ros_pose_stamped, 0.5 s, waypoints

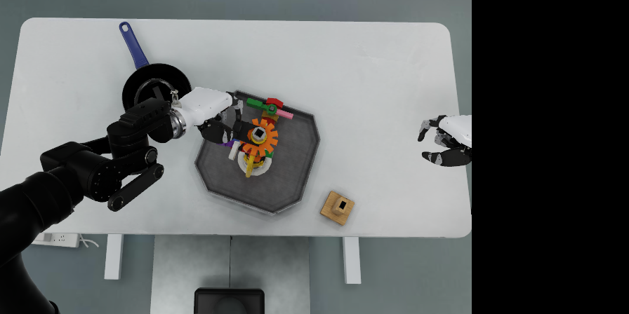R 421 -392 152, -12 70 -71, 98 17 0, 24, tips -54 115 196, -56 176 187, -64 128 153, -84 130 144, -104 131 134. L 438 -4 203, -26 -73 -64, 96 -29 -5, 21, tips 38 129 191, 45 179 195, 56 131 159, 76 135 150, 96 137 141. Camera 181 -6 993, 24 0 -97, 2 -100 0
right_pose: {position: {x: 0.4212, y: -0.3919, z: 0.1520}, orientation: {x: -0.593, y: -0.708, z: -0.248, w: 0.293}}
right_gripper: {position: 0.0238}
right_thumb: {thumb_x: -0.0538, thumb_y: 0.1153, thumb_z: 0.1963}
right_index: {index_x: -0.0556, index_y: 0.1760, index_z: 0.1872}
right_middle: {middle_x: -0.0635, middle_y: 0.1283, middle_z: 0.1527}
right_ring: {ring_x: -0.0840, ring_y: 0.1305, ring_z: 0.1442}
right_little: {little_x: -0.1036, little_y: 0.1309, little_z: 0.1338}
left_pose: {position: {x: 0.4380, y: -0.0040, z: 0.2031}, orientation: {x: 0.720, y: 0.547, z: -0.357, w: 0.235}}
left_gripper: {position: 0.0205}
left_thumb: {thumb_x: 0.0382, thumb_y: 0.1290, thumb_z: 0.1909}
left_index: {index_x: 0.0446, index_y: 0.1795, index_z: 0.1953}
left_middle: {middle_x: 0.0557, middle_y: 0.1306, middle_z: 0.1591}
left_ring: {ring_x: 0.0757, ring_y: 0.1345, ring_z: 0.1503}
left_little: {little_x: 0.0956, little_y: 0.1375, little_z: 0.1409}

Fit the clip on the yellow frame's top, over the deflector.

right_gripper: {position: 0.0269}
right_thumb: {thumb_x: -0.0539, thumb_y: 0.1159, thumb_z: 0.1962}
right_index: {index_x: -0.0556, index_y: 0.1758, index_z: 0.1872}
left_pose: {position: {x: 0.4336, y: -0.0140, z: 0.2032}, orientation: {x: 0.721, y: 0.546, z: -0.358, w: 0.234}}
left_gripper: {position: 0.0000}
left_thumb: {thumb_x: 0.0383, thumb_y: 0.1282, thumb_z: 0.1912}
left_index: {index_x: 0.0445, index_y: 0.1797, index_z: 0.1953}
